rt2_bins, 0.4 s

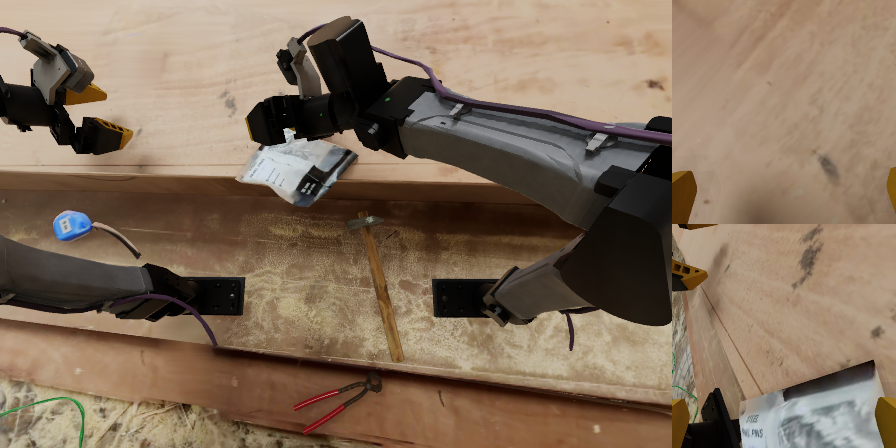R 306 111 202, 13 85 -51, 51 -50 -70, 93. L 340 420 187, 39 -49 -78, -78 -62 0, 93. Camera 59 -3 616, 17 1 -98, 1 -100 -1

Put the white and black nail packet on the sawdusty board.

0 129 129 127 129 128 128 0 128 128 128 128 128 128 0
